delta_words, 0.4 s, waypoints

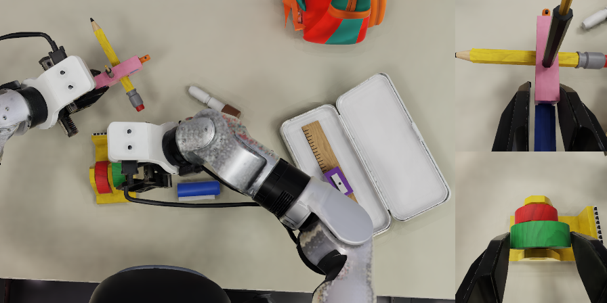R -141 851 224, -77 63 -7, -9 -1 100, 45. L -179 837 343, 61 59 53, 48 26 -84, 17. Camera 913, 0 96 28, 100 0 0

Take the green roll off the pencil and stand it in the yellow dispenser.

R right 1 down 23 cw 1 tipright 6 close 45 L right 0 tipaway 0 close 17
